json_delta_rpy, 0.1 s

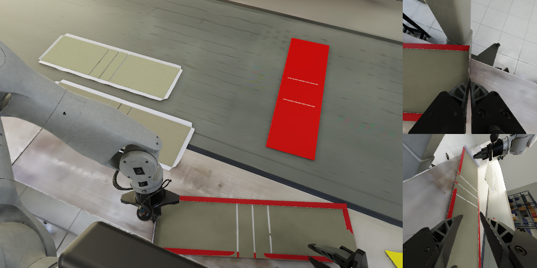R 243 -270 76, 30 81 -51, 59 26 76, 41. L 175 138 18, -35 -14 -93, -37 93 0, 2. Camera 91 -41 771, 45 19 -87, 38 -93 0

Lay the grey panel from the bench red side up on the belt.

{"right": {"position": {"x": 0.7, "y": -4.3, "z": 3.8}, "rotation": {"roll": 1.7, "pitch": -2.9, "yaw": 0.1}, "grip": 0.51}, "left": {"position": {"x": 1.1, "y": 0.4, "z": 5.5}, "rotation": {"roll": -1.1, "pitch": 3.2, "yaw": 0.0}, "grip": 0.00}}
